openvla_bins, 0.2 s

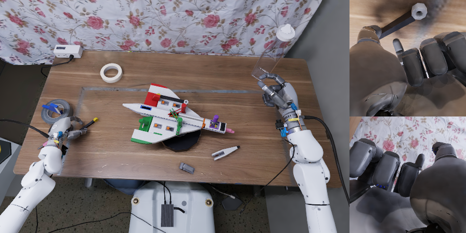R 309 -130 746, -88 -47 9, -42 66 -63, 21, tips -37 -152 231, -34 -179 232, -13 -144 135, 8 -147 132, 28 -154 129. L -439 49 994, 26 16 95, -64 -71 30, 28, tips -60 147 225, -59 184 225, -25 147 126, -5 154 128, 13 161 121. Camera 947, 1 -43 -90

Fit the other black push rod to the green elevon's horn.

128 128 128 128 128 128 62 128 128 128 128 128 128 128 128 128 128 128 128 128 128 128 130 130 135 128 128 128 79 128 128 128 128 128 128 128 128 128 128 128 128 128 128 128
